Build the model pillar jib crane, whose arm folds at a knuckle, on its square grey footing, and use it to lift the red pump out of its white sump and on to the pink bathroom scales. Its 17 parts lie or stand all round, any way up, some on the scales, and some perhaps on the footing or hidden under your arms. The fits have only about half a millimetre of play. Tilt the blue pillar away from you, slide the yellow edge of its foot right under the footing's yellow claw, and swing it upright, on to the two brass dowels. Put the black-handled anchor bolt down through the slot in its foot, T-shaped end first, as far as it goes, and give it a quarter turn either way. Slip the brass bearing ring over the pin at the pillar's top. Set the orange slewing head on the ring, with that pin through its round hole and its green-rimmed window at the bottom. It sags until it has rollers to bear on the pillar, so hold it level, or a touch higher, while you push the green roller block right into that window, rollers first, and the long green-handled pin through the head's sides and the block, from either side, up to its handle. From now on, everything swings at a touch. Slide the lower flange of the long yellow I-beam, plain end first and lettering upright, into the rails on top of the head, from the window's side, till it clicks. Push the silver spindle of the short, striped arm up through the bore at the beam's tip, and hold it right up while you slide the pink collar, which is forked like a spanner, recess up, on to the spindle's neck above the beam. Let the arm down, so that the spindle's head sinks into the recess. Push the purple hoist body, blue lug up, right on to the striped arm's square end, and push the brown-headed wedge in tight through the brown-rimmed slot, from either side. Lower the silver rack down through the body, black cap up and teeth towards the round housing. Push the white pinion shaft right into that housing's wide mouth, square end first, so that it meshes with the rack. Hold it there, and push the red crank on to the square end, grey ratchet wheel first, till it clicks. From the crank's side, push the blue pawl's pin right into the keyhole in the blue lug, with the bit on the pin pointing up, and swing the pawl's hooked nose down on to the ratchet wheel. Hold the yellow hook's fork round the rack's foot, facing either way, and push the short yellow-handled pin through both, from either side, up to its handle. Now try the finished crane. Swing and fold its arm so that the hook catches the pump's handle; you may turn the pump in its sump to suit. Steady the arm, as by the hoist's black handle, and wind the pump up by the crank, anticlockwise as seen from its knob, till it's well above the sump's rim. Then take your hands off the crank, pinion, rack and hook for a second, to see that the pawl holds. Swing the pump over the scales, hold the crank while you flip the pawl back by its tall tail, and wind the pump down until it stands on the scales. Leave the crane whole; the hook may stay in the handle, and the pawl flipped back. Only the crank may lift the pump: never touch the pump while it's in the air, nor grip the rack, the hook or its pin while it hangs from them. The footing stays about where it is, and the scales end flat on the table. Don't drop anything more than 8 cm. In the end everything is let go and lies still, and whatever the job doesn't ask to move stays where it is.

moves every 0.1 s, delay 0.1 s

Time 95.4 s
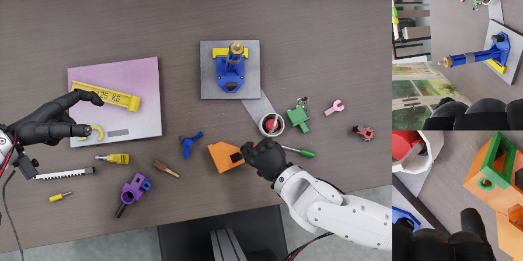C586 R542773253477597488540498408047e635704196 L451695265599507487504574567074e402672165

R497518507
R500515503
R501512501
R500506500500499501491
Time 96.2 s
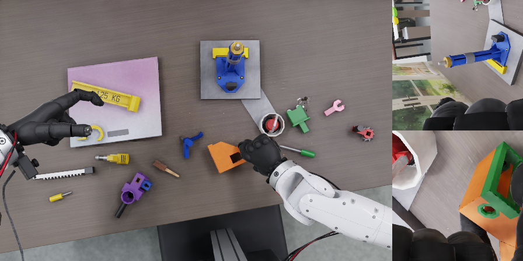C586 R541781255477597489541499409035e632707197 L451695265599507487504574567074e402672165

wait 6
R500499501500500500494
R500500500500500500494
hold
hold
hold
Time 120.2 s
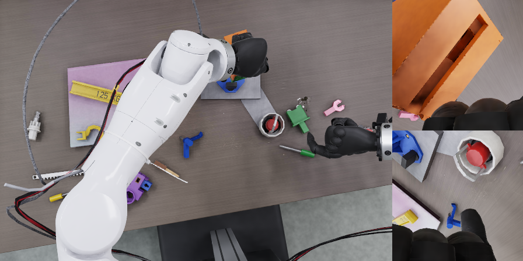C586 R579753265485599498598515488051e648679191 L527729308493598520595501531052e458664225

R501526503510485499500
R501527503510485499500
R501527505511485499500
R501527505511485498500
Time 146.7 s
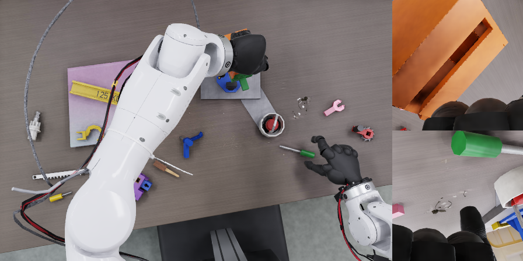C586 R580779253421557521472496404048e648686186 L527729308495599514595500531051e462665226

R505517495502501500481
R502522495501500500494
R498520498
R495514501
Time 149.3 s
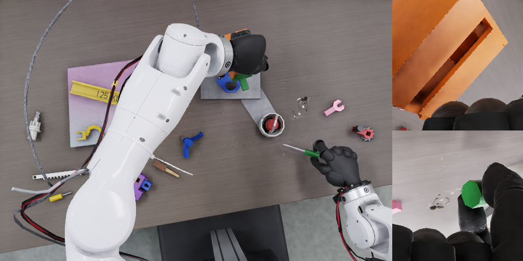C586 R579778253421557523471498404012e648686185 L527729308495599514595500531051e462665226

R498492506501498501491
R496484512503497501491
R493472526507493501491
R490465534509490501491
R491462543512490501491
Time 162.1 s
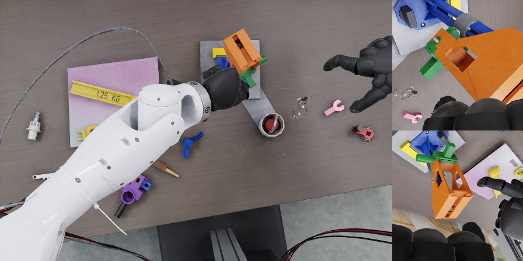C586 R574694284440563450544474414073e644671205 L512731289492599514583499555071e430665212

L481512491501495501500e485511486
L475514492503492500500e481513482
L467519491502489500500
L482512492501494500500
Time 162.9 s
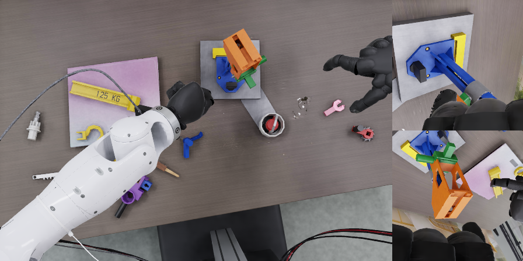C586 R574694284440563450544474414073e644671205 L492741285487598518569496572061e418670200

L481514496500494501500
L475516498501492501500
L467523496500490501500
L481515497500494501500
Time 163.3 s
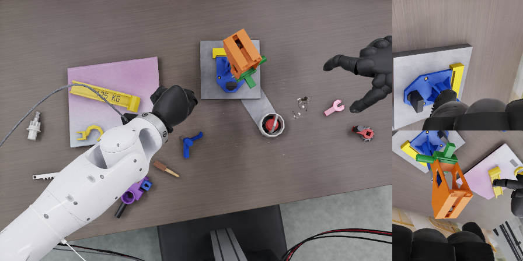C586 R574694284440563450544474414073e644671205 L483747284484597517561496579061e415672196

L480515498500494501500
L474517500501491501500e495511490
L466523499500489501500e495513488
L480515499499493500500
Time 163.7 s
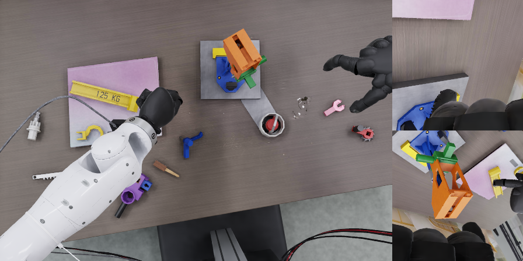C586 R574694284440563450544474414073e644671205 L472754284481597516550496586061e413675193

L480514501499494501500
L474517502500492501500
L468523501500490501500
L479516499499494501500
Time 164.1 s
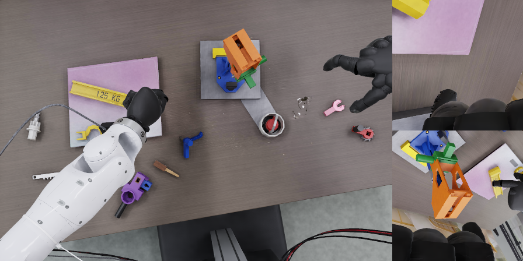C586 R574694284440563450544474414073e644671205 L464759285479597514542496591061e413678191

L481514500499495501500
L480514503499494501500
L479516502499493501500
L484513501500495501500
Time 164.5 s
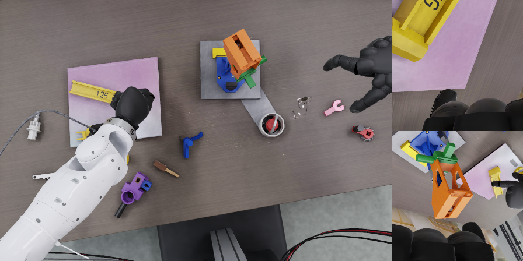C586 R574694284440563450544474414073e644671205 L456765286477597511534497594061e413680190

L488511500500496501500
L491509501499497501500
L493508501499498500500
L492507501499498500500
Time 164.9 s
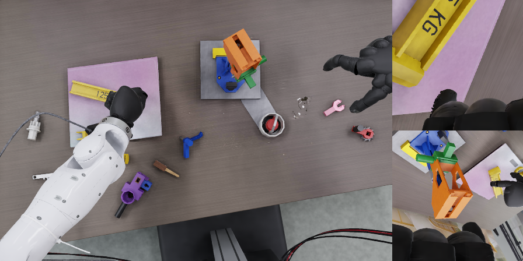C586 R574694284440563450544474414073e644671205 L451769286476597510530498595061e414681191

L493506500500498500500
L495505501500498500500
L494506501
L494505501500498501500
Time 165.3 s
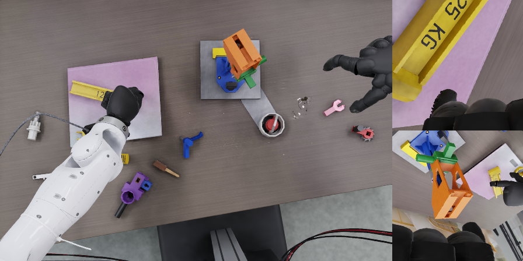C586 R574694284440563450544474414073e644671205 L449771287476597509527498596061e414682191

L496503500
hold
hold
hold
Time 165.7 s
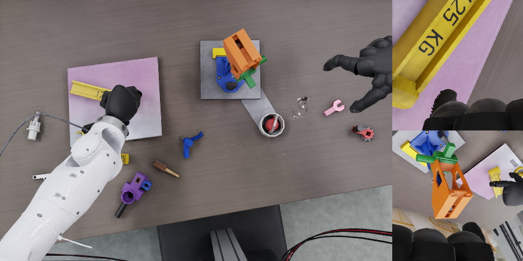C586 R574694284440563450544474414073e644671205 L448772287475596508526498597061e415683192

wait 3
L501508506499500500489
L503516512499500499489
L502520510
L498520506
L496516502
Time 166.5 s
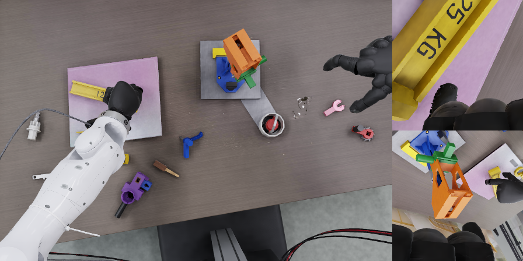C586 R574694284440563450544474414073e644671205 L448778291476597508526499597050e418686195

L497512500
L498507500499500500491
L500504500499500500491
L500502500500500500493
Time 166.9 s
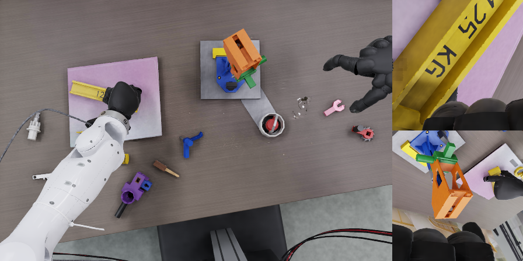C586 R574694284440563450544474414073e644671205 L447782291475597507526500597043e420688196

hold
hold
hold
hold
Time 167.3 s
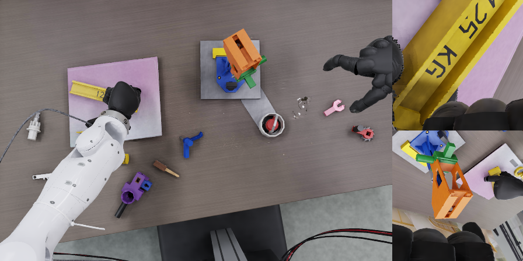C586 R574694284440563450544474414073e644671205 L447782291475597507526499597038e420688196

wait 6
L500500500500500500463
L500500500500500500463
L500500500500500500470
L500500500500500500470
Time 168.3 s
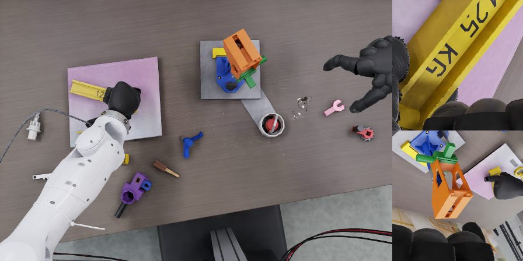C586 R574694284440563450544474414073e644671205 L447782291475597507526499597033e420688196

L500500500500500500470
L500497500
L500494500
L500487500
L500481503
L501475504
L501471504
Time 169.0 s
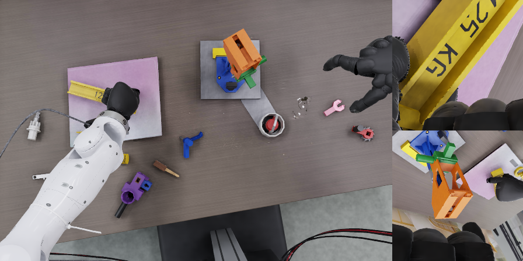C586 R574694284440563450544474414073e644671205 L447778290475597506526501597033e418686195

L501480504
L501490504
L501496502
L501497502
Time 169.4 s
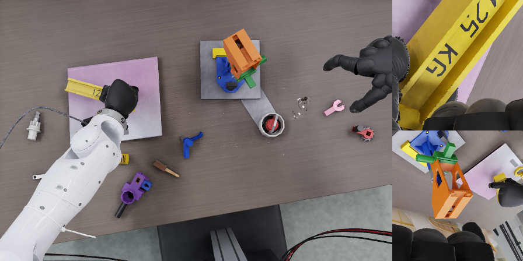C586 R574694284440563450544474414073e644671205 L447773291475597507526500597033e416683194

L501497502
L500497502
L500497502
L500498501
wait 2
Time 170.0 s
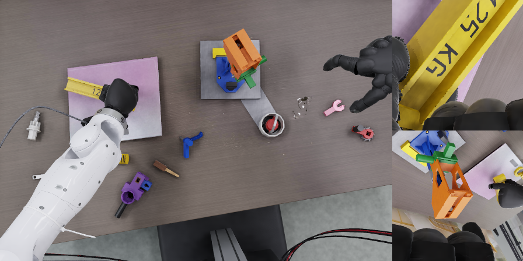C586 R574694284440563450544474414073e644671205 L447772291475597507526499597033e416683194

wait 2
L509496494503501498490
L517493488505503496490
L527492482507505494490
L530490480508505493490
L532491479508505492490
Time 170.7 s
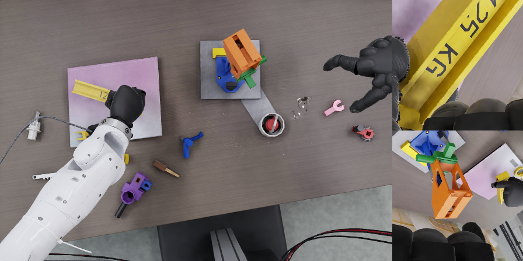C586 R574694284440563450544474414073e644671205 L454768287482597517529489595033e413683189

L532490481509505492490
L532491481509505493490
L532491481509505493490
L532490481509505492490
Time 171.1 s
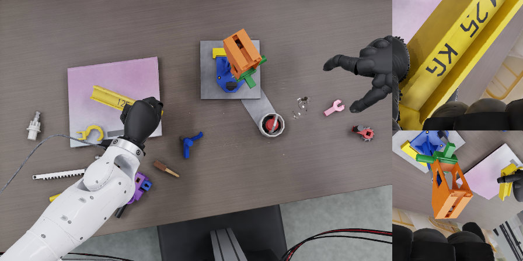C586 R574694284440563450544474414073e644671205 L467763280493595531533473590033e411683184

L532490482509505492490
L531491483508505493490
L532491484508505493490
L532489485509505492490
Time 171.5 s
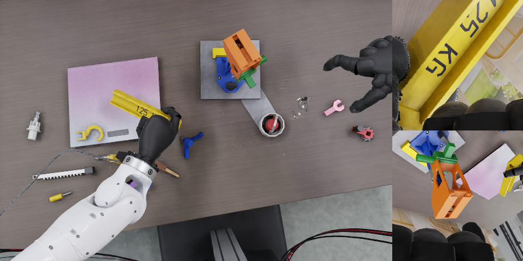C586 R574694284440563450544474414073e644671205 L479758274506590544535457583033e410686181

L531490485509505492490e503514494
L532490486509505492490e505516495
L533489487509505492490
L532489489509505492490
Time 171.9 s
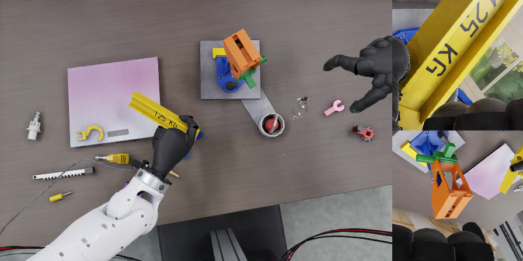C586 R574694284440563450544474414073e644671205 L491753269518581555535442574033e412690180

L531489490509505492490
L532489490510506492490
L529490492509505493490
L529491493509504493490
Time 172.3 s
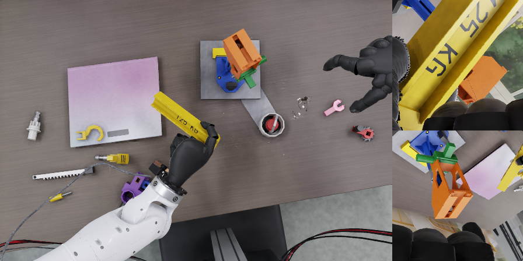C586 R574694284440563450544474414073e644671205 L504747265532570564532429562033e415696181

L531488493510505492490e515524498
L529491494508505493490e514524495
L527491496508504493490
L531488496510504492490
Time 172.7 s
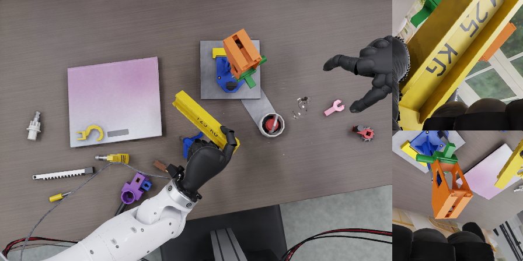C586 R574694284440563450544474414073e644671205 L515742263543557570528418550033e421704181

L528490496509504493490
L528490497509505493490e522524496
L530488499511505492490e527527495
L525490500508503492490
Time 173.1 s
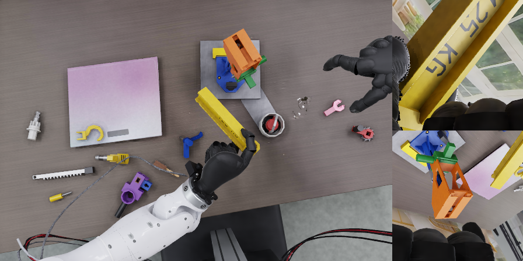C586 R574694284440563450544474414073e644671205 L528736262554541574522409535033e429712182

L525491501508503493490
L530488501511505492490
L527490501509504493490e532520498
L525491504508503493490e535520496
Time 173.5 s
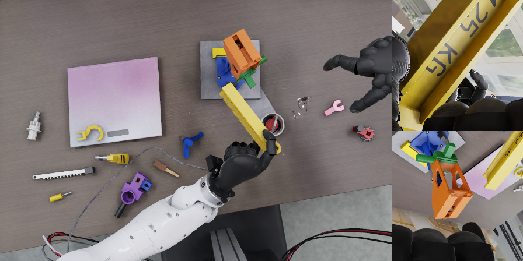C586 R574694284440563450544474414073e644671205 L539731262562524574513403520033e440719184

L525490504509503492490
L525490504508504493490
L514497503504502497490
L509497507504501497490
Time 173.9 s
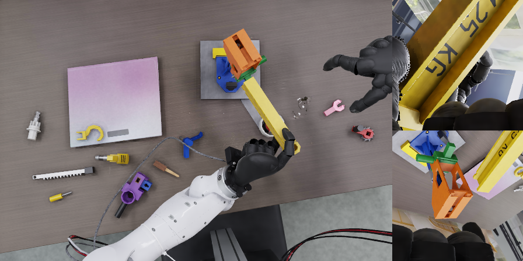C586 R574694284440563450544474414073e644671205 L549727263568509573504400509033e453725185

L509495509505502497490e523505502
L510494510504502497490e524504502
L506497509503501497490
L505499505
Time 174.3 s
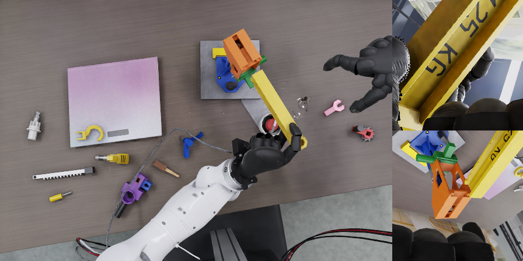C586 R574694284440563450544474414073e644671205 L552725266570502571500400502033e461726186

L501500505
L498500505
L497500506
L498499505
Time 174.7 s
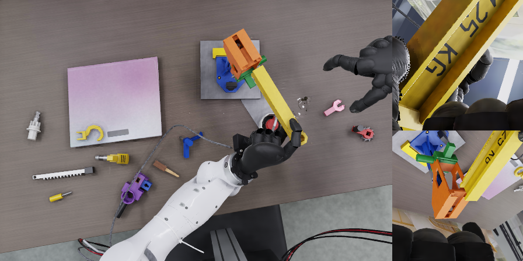C586 R574694284440563450544474414073e644671205 L552725268570501571500400502033e463726187

L498499505
L499499503
hold
hold
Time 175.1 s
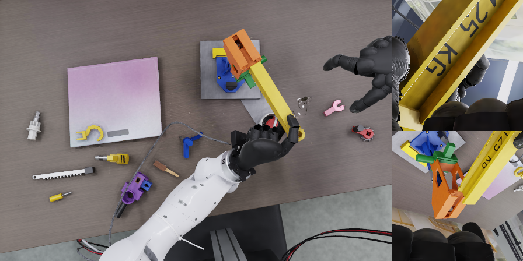C586 R574694284440563450544474414073e644671205 L551725270570501571500400502033e463725188

L502500499
hold
hold
hold
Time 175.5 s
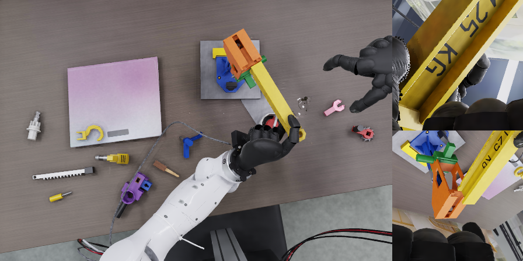C586 R574694284440563450544474414073e644671205 L551724270570501571499400501033e464725188

hold
L500500501500500499490
L499500502500499498490
L498500504
L497501504
L497500504
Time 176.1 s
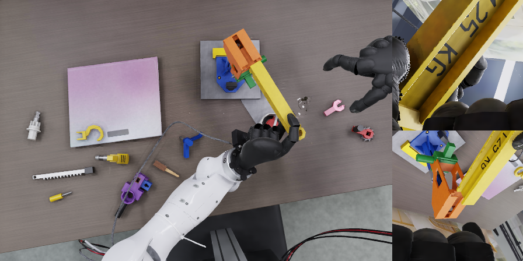C586 R574694284440563450544474414073e644671205 L551724271570500572498400502033e465725188

L497499505
L497499505
L497500505
L496500506
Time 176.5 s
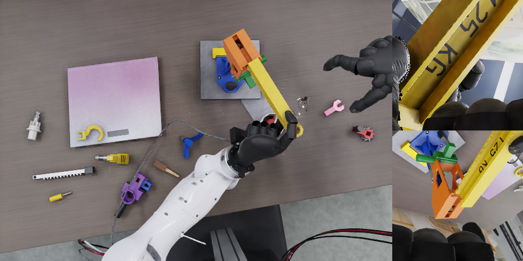C586 R574694284440563450544474414073e644671205 L550725273570500572498400502033e465725189

L496499507
L496500507
L497500504
L499499502
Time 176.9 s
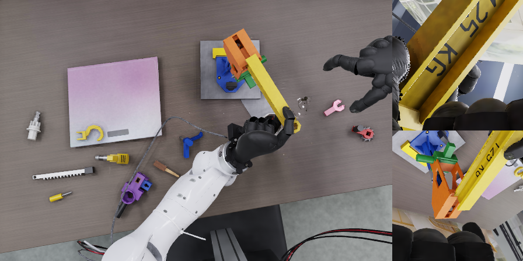C586 R574694284440563450544474414073e644671205 L548725275570500572498400502033e466725190

hold
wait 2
L497500504
L495500508
L493500511
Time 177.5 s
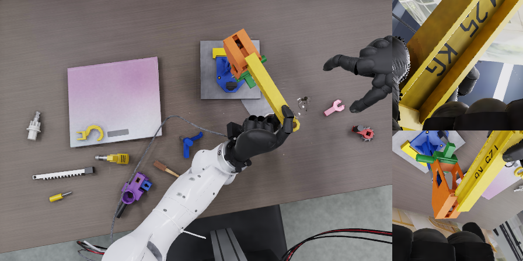C586 R574694284440563450544474414073e644671205 L548725276570499572498400502032e466724191

L493500512
L493500513
L493500513
L493500512
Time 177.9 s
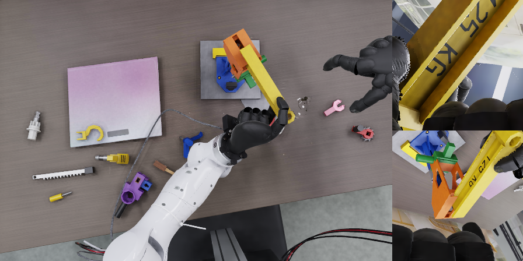C586 R574694284440563450544474414073e644671205 L545725280570499572498400502032e467723193

L493501512
L492501512
L492501512
L495500508
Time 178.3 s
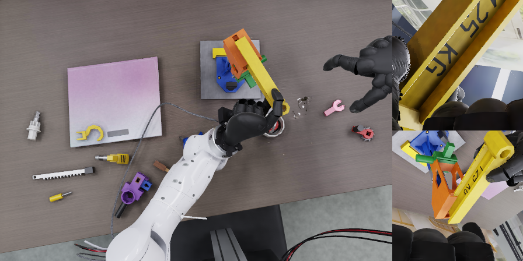C586 R574694284440563450544474414073e644671205 L542725285570499572498400501032e469721196

L496500507
L495501508
L494501509e509498503
L492502510
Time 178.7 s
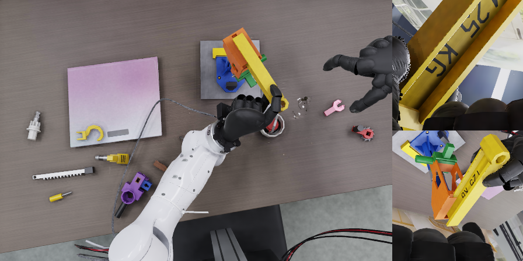C586 R574694284440563450544474414073e644671205 L542724287571499571498400501032e471720198

L491502509
L496502505
L497502503
L498502500
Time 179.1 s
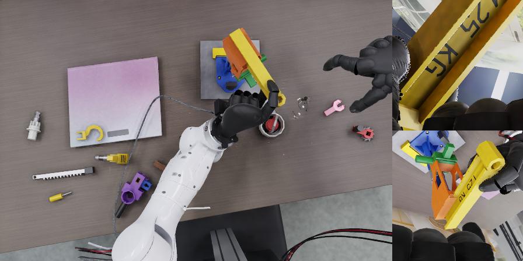C586 R574694284440563450544474414073e644671205 L540724289570499571497400501032e473720198

L499502497
L499502497
L500502499
hold
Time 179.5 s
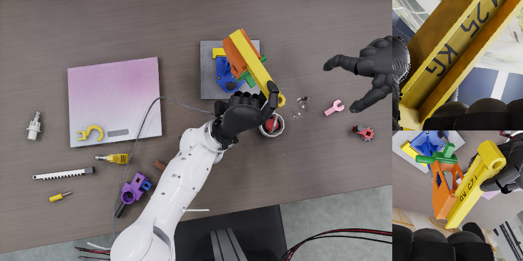C586 R574694284440563450544474414073e644671205 L540724289570499572497400501032e472720198

L499502500
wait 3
L499501500500500500514
L499501500500500500509
L500501500500500500508
hold
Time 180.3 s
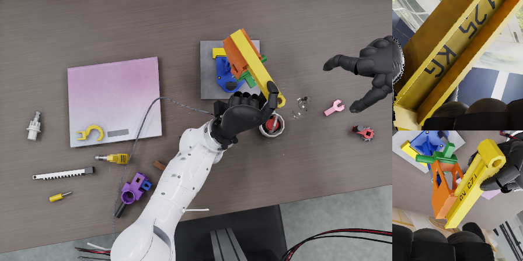C586 R574694284440563450544474414073e644671205 L540725289570499572498400501036e472720198

hold
hold
L501499500500500499525
L501499500500500499525
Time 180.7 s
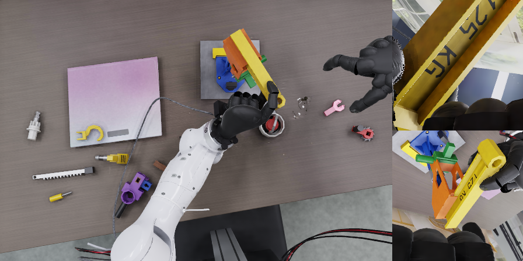C586 R574694284440563450544474414073e644671205 L540725289570499572497400501042e472720198

L501500500500500500511
hold
hold
hold
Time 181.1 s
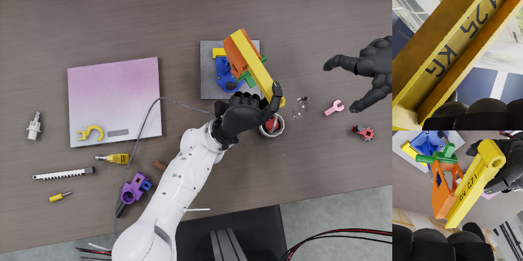C586 R574694284440563450544474414073e644671205 L540725289570499572497400501060e471720197

L492500491
L484500483
L478502475
L478500472500500501500
L477500471
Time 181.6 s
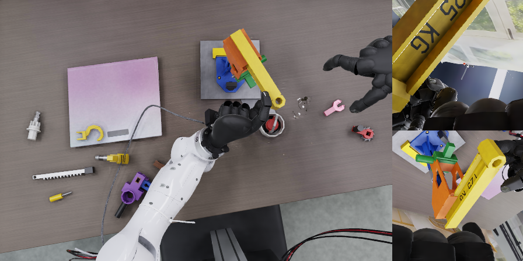C586 R574694284440563450544474414073e644671205 L533725282569500572498400501060e462723191

L486500480
L486503481501500505500
L480504477501499510500
L473507474501498512500
